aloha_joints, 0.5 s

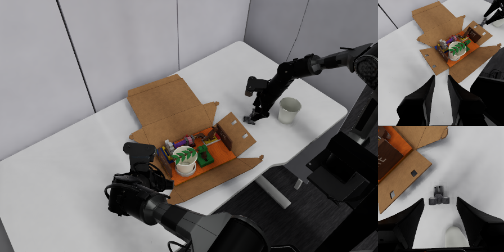R joints 5 96 -48 16 31 -45, 324 -241 59, 28 21 -94, 59 -80 0, 71. L joints 15 70 -39 -45 52 85, 267 245 171, 45 -46 -77, -72 -70 0, 26. Camera -128 424 879, 51 -40 -76, -62 -79 0
[0.258, 1.214, -0.680, -0.793, 0.913, 1.489, 0.26, 0.092, 1.678, -0.830, 0.282, 0.542, -0.794, 0.71]

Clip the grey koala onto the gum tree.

[0.258, 1.214, -0.680, -0.793, 0.913, 1.489, 0.26, 0.099, 1.700, -0.826, 0.309, 0.522, -0.809, 0.72]
